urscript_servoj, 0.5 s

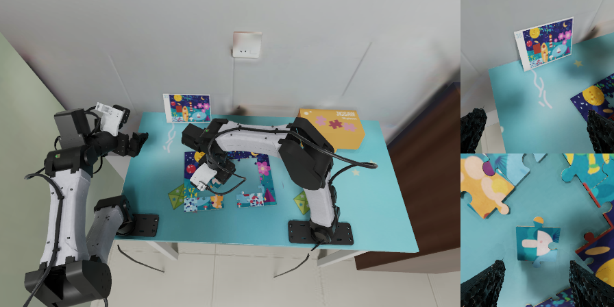R joints 63 115 86 -60 1 -81, 170 26 40, 1 0 -100, 59 81 1, 61. L joints 15 37 40 -43 31 23, 231 282 198, 76 -33 -57, -39 -92 1, 94. Camera -195 -25 826, 50 1 -87, 4 -100 1
servoj([1.1010, 2.0086, 1.4949, -1.0462, 0.0111, -1.4201]) # right
rq_move(89) # right
servoj([0.2673, 0.6427, 0.6907, -0.7585, 0.5410, 0.4039]) # left
rq_move(0) # left

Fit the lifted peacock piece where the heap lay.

servoj([1.1183, 2.0259, 1.4526, -0.9704, 0.0113, -1.3840]) # right
rq_move(87) # right
